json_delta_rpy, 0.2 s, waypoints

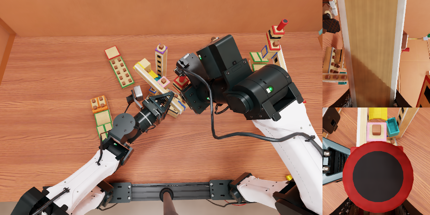R 277 -46 317, 36 36 -86, 67 -74 -3, 30. L 296 -1 238, 66 -75 -1, 1 0 100, 31. Camera 60 34 796, 34 -1 -94, -3 -100 0

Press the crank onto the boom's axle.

{"right": {"position": {"x": -2.2, "y": 0.7, "z": -14.9}, "rotation": {"roll": -1.2, "pitch": 0.8, "yaw": -1.0}, "grip": 0.00}, "left": {"position": {"x": -0.1, "y": -0.2, "z": 0.0}, "rotation": {"roll": 0.0, "pitch": -0.1, "yaw": 0.0}, "grip": 0.00}}
